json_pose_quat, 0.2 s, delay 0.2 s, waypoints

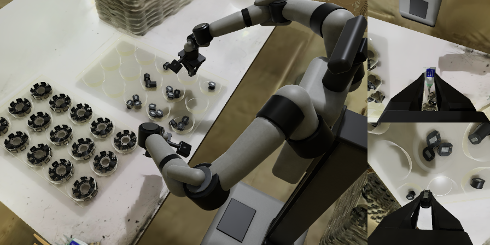R 492 -211 94, -4 -2 -100, 95 -31 -3, 23. L 396 206 83, 0 1 -100, -26 97 1, 21. Camera 42 666 1110, 28 -50 -82, -87 -49 0
{"right": {"position": [0.492, -0.211, 0.094], "rotation": [0.005, -0.810, -0.586, 0.021], "gripper": 0.023}, "left": {"position": [0.396, 0.206, 0.083], "rotation": [0.001, -0.132, 0.991, 0.005], "gripper": 0.021}}

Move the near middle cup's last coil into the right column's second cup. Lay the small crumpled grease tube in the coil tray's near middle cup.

{"right": {"position": [0.525, -0.242, 0.073], "rotation": [0.001, -0.802, -0.597, 0.006], "gripper": 0.000}, "left": {"position": [0.398, 0.142, 0.085], "rotation": [0.000, -0.175, 0.984, 0.004], "gripper": 0.000}}
